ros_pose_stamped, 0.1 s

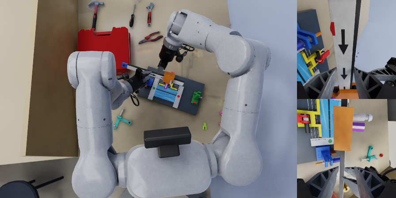R 423 -45 215, -34 35 -87, -83 33 46, 24. L 418 -5 182, 53 -74 -42, 43 -19 88, 26. Camera 22 50 1057, 30 -3 -95, -10 -99 0
right_pose: {position: {x: 0.4230, y: -0.0447, z: 0.2148}, orientation: {x: 0.522, y: -0.814, z: -0.249, w: 0.050}}
right_gripper: {position: 0.0240}
left_pose: {position: {x: 0.4179, y: -0.0051, z: 0.1818}, orientation: {x: 0.766, y: 0.351, z: 0.101, w: 0.529}}
left_gripper: {position: 0.0259}

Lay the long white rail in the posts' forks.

right_pose: {position: {x: 0.4250, y: -0.0477, z: 0.2079}, orientation: {x: 0.502, y: -0.823, z: -0.259, w: 0.049}}
right_gripper: {position: 0.0234}
left_pose: {position: {x: 0.4179, y: -0.0051, z: 0.1819}, orientation: {x: 0.766, y: 0.351, z: 0.101, w: 0.529}}
left_gripper: {position: 0.0000}
